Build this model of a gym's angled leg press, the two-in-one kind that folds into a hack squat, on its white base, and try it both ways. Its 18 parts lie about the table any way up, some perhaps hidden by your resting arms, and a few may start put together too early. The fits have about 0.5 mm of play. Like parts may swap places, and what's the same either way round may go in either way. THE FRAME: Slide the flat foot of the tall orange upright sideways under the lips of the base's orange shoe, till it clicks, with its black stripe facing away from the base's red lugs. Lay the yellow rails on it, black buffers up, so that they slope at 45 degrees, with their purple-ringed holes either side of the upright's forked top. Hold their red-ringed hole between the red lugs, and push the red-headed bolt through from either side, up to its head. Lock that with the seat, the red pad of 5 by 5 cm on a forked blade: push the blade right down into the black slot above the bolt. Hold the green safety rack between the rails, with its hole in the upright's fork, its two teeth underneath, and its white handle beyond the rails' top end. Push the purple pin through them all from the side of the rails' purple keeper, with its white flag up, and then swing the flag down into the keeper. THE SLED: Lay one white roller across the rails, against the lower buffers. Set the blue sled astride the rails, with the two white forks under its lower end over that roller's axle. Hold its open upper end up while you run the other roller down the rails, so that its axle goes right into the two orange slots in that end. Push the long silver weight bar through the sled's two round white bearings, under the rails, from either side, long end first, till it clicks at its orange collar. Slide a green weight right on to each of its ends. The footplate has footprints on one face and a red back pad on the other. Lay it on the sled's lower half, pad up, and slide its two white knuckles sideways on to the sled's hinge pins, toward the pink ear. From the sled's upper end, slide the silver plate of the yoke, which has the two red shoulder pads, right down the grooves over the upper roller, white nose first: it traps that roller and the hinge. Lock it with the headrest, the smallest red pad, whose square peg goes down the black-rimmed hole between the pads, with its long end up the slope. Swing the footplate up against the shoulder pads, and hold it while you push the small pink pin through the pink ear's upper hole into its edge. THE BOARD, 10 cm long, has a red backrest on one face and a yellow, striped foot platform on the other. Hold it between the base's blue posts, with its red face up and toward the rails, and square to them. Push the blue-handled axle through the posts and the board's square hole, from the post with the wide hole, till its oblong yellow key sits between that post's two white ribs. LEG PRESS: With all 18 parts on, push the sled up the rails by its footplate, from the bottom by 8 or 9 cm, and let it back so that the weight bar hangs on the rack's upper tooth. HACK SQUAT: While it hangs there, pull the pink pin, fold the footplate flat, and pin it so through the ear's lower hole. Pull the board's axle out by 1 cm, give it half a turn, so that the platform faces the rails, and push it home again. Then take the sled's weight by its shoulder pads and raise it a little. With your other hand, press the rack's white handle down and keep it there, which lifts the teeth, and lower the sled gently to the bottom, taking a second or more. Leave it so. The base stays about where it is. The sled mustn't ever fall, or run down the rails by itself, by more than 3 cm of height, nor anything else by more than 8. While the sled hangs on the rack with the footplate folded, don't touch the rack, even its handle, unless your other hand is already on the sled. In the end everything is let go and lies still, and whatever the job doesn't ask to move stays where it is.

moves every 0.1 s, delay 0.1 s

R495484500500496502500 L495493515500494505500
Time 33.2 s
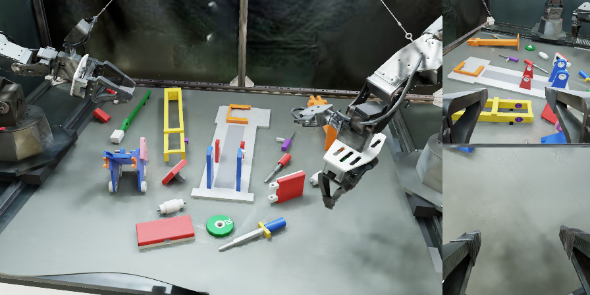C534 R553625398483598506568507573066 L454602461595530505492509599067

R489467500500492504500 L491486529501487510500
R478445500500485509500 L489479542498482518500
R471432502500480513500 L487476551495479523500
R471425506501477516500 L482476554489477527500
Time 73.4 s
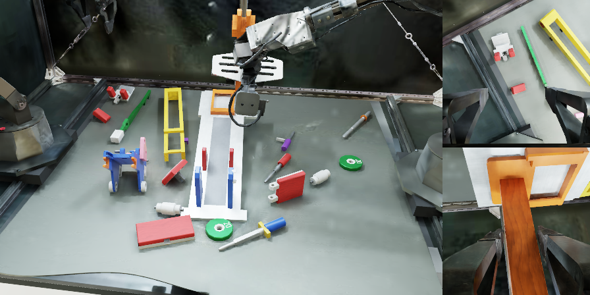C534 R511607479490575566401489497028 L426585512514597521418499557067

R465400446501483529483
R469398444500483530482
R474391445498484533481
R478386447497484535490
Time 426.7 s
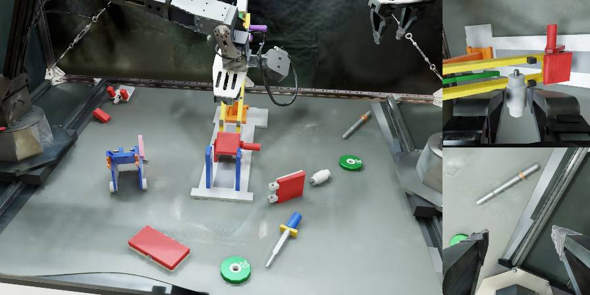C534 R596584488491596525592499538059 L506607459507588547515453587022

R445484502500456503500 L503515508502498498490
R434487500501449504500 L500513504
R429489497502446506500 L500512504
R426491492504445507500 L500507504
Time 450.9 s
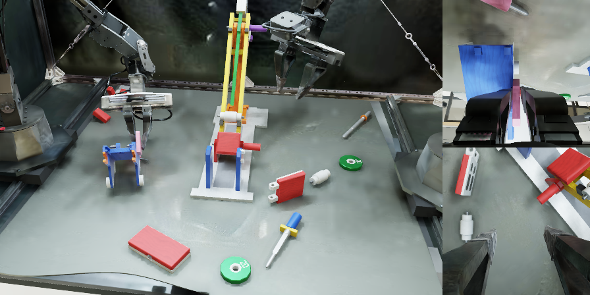C534 R536600445469592477432496573039 L457626439508571430401499488008

R543561474504506491500 L503498501
R539558480503505493500 L503498501
R533554485503503494500 L502498501
R521544492502502496500 L502498501
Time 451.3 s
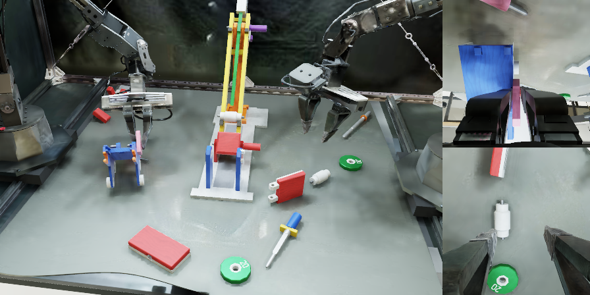C534 R550620436477596482437499578039 L457626439508571430401499488008

R512536496501501497500 L502498501
R507523499 L502499501
R506513499 L502499501
R505507499 L502499501
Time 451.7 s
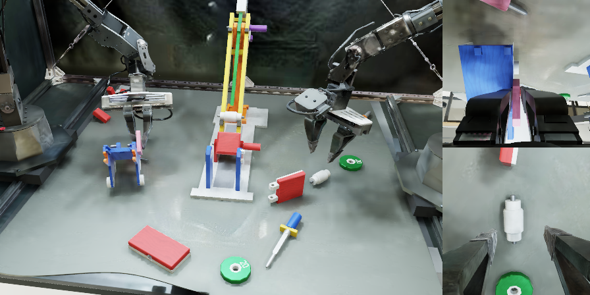C534 R553629435478596484439499579039 L457626439508571430401499488008

R505506499 L502499501
R505506499 L502498501
R505506499 L502498501
R504506499
R504506499
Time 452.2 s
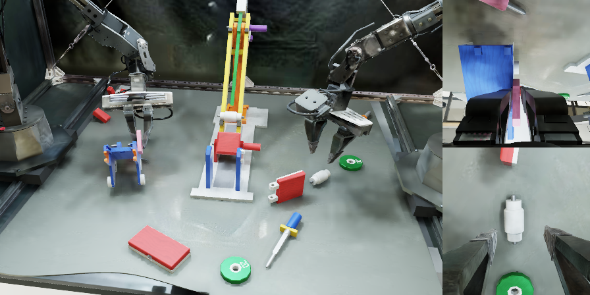C534 R553630435478596484439499579039 L458626439508571431401500487008

R503504499
R503503499
R503503499
R503503499
R503503499
R503503499
R503503499
R503503499
R503503499
R503503499
R503503499
R503503499
R503503499
R503503499
R503503499
R503503499
R503503499
R503505499
R503507499
R503509499
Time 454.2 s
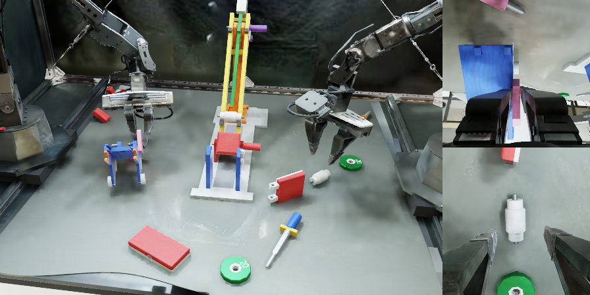C534 R553630435478596484439499579039 L458626439509571431401500487008

R503508499
R503508499
R503509499
R502509499
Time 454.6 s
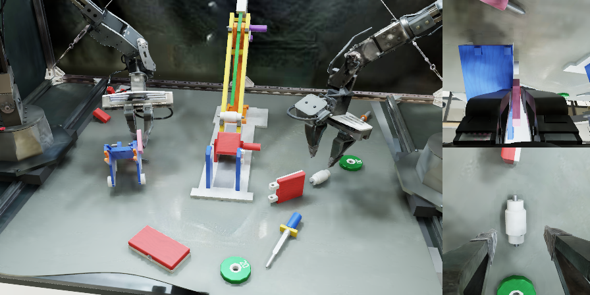C534 R553632435478596484439499579039 L458626439509571431401500487008

R503508499
R503508499
R503509499
R503509500
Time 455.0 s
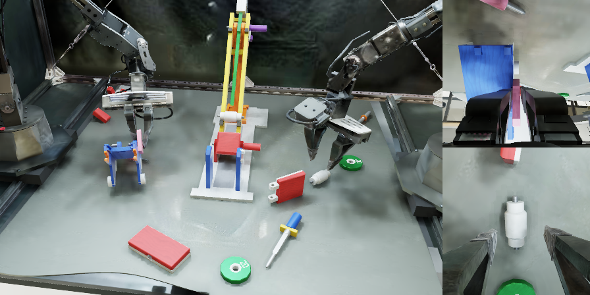C534 R553634435478596484439499579039 L458626439509571431401500487008

R503508500
R503508499
R503508499
R503509500
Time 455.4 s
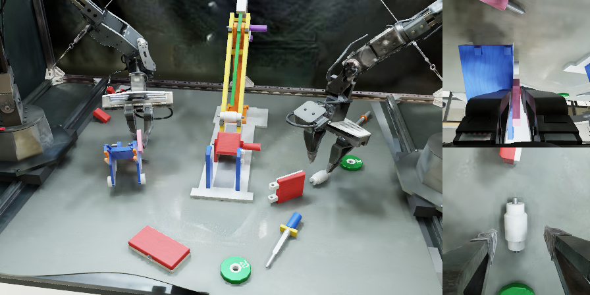C534 R553636435478596484439499579039 L458626439509571431401500487008

R504508499
R504508499
R504508499
R503509500
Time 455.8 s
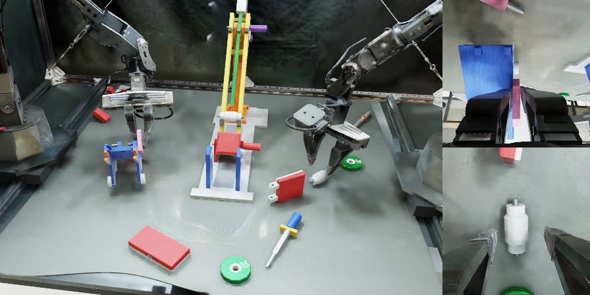C534 R553637435478596484439499579039 L458626439509571431401500487008

R503508500
R503508499
R504509499
R504509500
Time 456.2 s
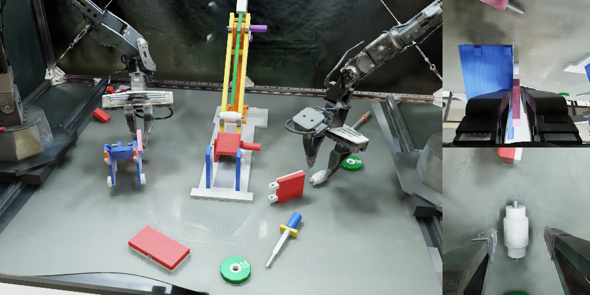C534 R553639435478596484439499579039 L458626439509571431401500487008

R504508499
R503508499
R503508500
R504508500
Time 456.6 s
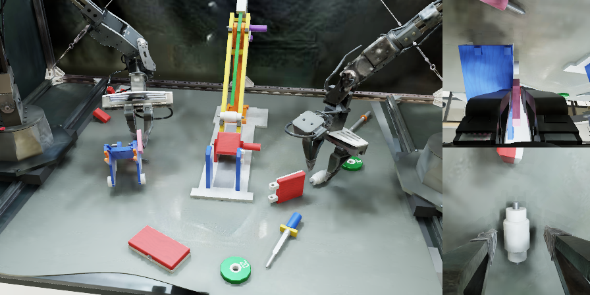C534 R553641435478596484439499579039 L458626439509571431401500487008

R504506500
R504504499
R504503500
R504503499
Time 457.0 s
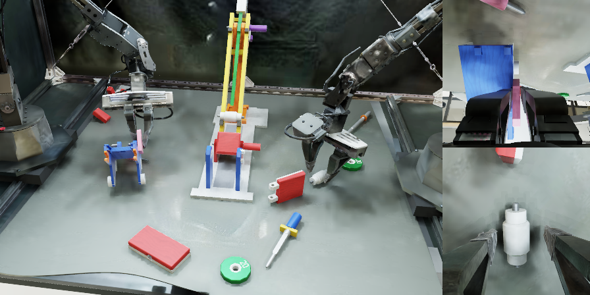C534 R553642434478596484439500579039 L458626439509571431401500487008

R504503499
R504503500
R504503500
R504503499
R504503499
R504503499
R504503500
R504503500
R503502499
R503502499
R503502500
R503502500
R503502500
R503502500
R502502500
R502502500
R502502500
R502502500
R502502500
R502501500
R502501500
hold
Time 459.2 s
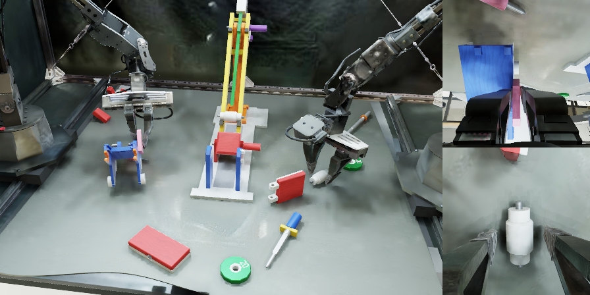C534 R554643434479596484439500579039 L458626439509571431401500487008

R500500501500500500461
R500500501500500500461
R500500500500500500476
R500500500500500500479
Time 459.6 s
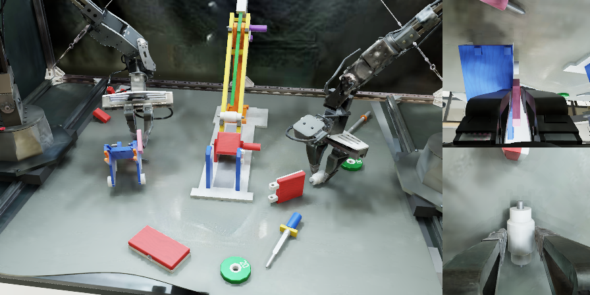C534 R554643434479596484438500579022 L458626439509571431401500487008

R500500500500500500479
R500500501500500500479
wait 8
R500493500 L497484498501507498493
R500487500 L496467496503515495493
R492472505502500503490 L495461497507528490493
R483460511505500506490 L494465499510539486493
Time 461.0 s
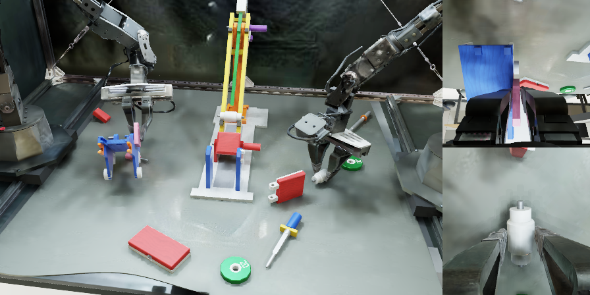C534 R555641434480597483438501578022 L457619438503573431400503499008

R471447519510501511490 L495475504512543484493
R463439524513502515490 L497482508512544484493
R458431524515503518490 L501488512512544485493
R458427522515503519490 L504491514512544486493
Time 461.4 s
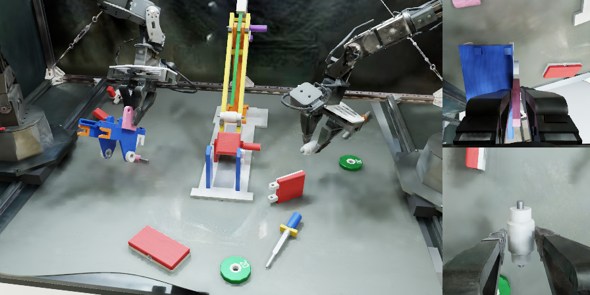C534 R547624441469595495441485580022 L455611440485582444415518550008

R460424519515503520490 L507494515511544488493
R462421518514503521490 L509495516511544489493
R468422514512503521490 L513495517511544491493
R472422511511503521490 L516494517511545492493
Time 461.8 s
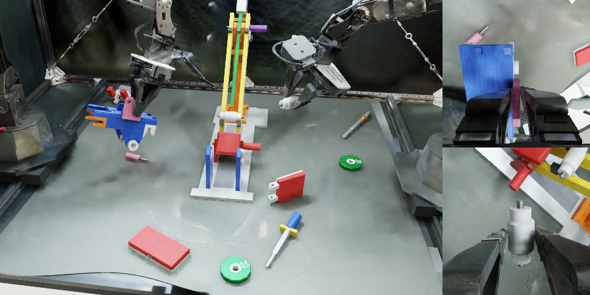C534 R535601449450586512451460578022 L457608445473591467457519588008

R478433507509503518490 L519493516511545493493
R482444504507502516490 L522491516511545494493
R487463501504501511490 L526489515511545496493
R492477499502500507490 L528487513512545497493
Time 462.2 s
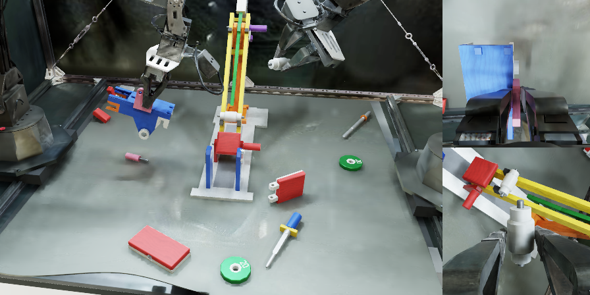C534 R529582452437574522462446575022 L463606450469595495513510599008

R494485498501500504490 L531485511513545498493
R494487498501500504490 L533482509513545499493
R494488497500499504490 L535480506514545502493
R494489498500499503490 L536478503516544503493
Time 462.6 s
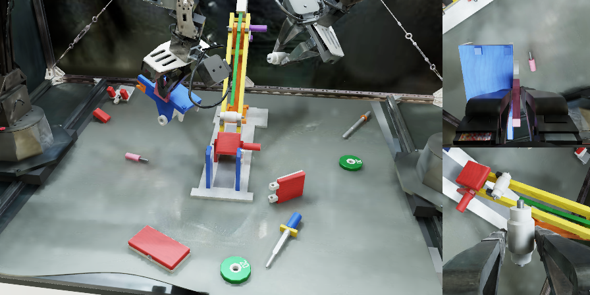C534 R529581452436573523464444574022 L473601453475594524565498576008

R495489498500500503490 L537477499517543504493
R495489499501500503490 L538476495518543505493
R495490499501500503490 L539480491520542506493
R495489498500500503490 L540483488522541506493
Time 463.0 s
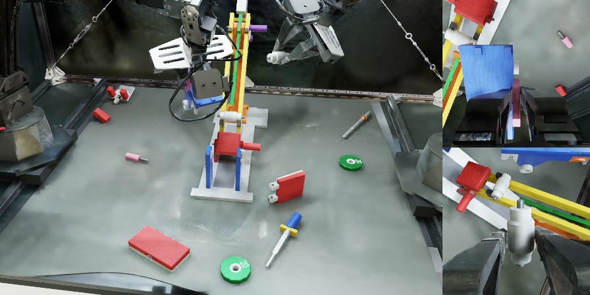C534 R529580452436573524463444574022 L485594452489585551595495530008

R495490497500500503490 L535496497519533505493
R495489497500500504490 L530508506516525503493
R494490497500499503490 L520512515510514501493
R495490498500499503490 L511511516505507500493
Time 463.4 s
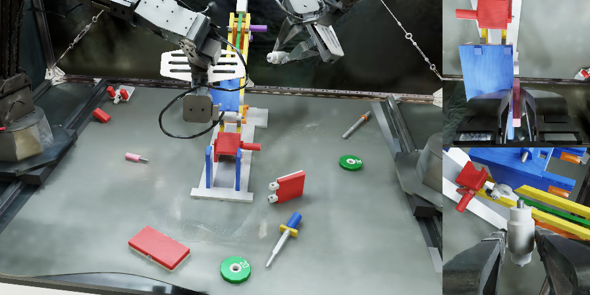C534 R529580452436573524464444574022 L495594450506573568600499492008

R495489498500499504490 L505509516502502500493
R495490499500500503490 L504508516
R495490499500500503490 L503503511
R495490499501500503490 L503500507
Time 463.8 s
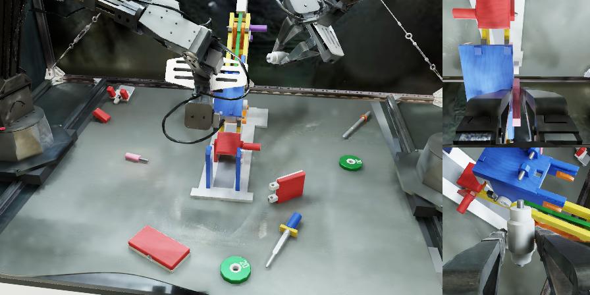C534 R528580452436573523463444574022 L497599454508572569599500489008

R495489499501500503490 L502498504
R495490499500500503490 L502498504
R495490498500500503490 L502498504
R495490498500500503490 L502498504
